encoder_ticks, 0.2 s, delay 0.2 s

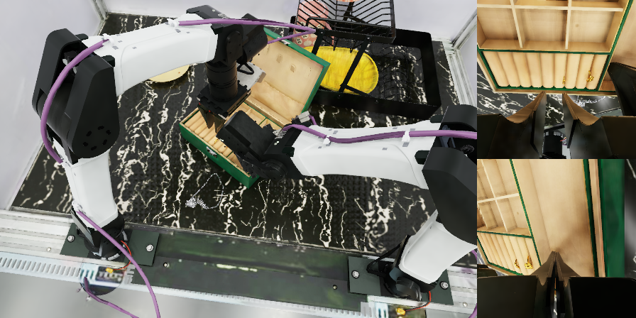R joints 64 101 61 -22 31 110, 236 42 53, 63 13 -76, -59 -55 -58, 0. L joints -36 109 91 -68 -3 -3, 276 112 99, 8 0 -100, -55 -83 -5, 19. Camera -121 8 679, 47 6 -88, 12 -99 0
2775,3199,2737,1800,2397,3295,0,1634,3287,3083,1270,2019,2018,19

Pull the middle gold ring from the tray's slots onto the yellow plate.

2775,3204,2734,1789,2393,3292,0,1627,3280,3065,1274,2046,2013,18
